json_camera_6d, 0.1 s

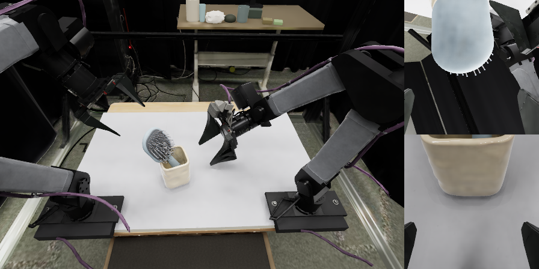R 15 50 629, -88 47 -4, -38 -65 66, 86. L -179 -42 486, 54 57 61, 56 -79 24, 87. Camera 572, 2 -70 -71
{"right": {"position": [0.015, 0.050, 0.629], "rotation": [-0.285, -0.596, -0.751, -0.380, -0.649, 0.659], "gripper": 0.086}, "left": {"position": [-0.179, -0.042, 0.486], "rotation": [-0.623, -0.214, 0.753, 0.562, -0.791, 0.240], "gripper": 0.087}}

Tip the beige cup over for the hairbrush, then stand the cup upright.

{"right": {"position": [0.015, 0.049, 0.629], "rotation": [-0.279, -0.593, -0.756, -0.379, -0.655, 0.654], "gripper": 0.087}, "left": {"position": [-0.177, -0.043, 0.485], "rotation": [-0.618, -0.210, 0.758, 0.559, -0.795, 0.236], "gripper": 0.087}}
